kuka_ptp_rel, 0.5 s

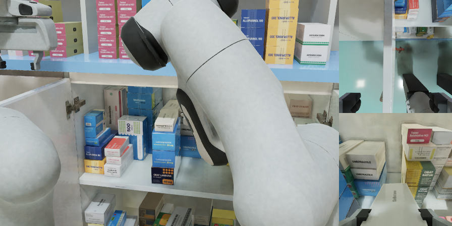R joints 66 43 -57 -133 -15 213 95, 620 -64 196, 81 3 -58, 3 -100 0, 50. L joints -42 -73 41 -140 41 76 29, 266 386 436, -1 0 -100, 0 -100 0, 78. Camera -450 -141 563, 93 20 -29, 21 -98 0

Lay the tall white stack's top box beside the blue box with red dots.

R: PTP_REL {A1 -7.99, A2 8.41, A3 6.60, A4 11.31, A5 2.32, A6 -2.01, A7 1.52}
R: GRIP(47.7)
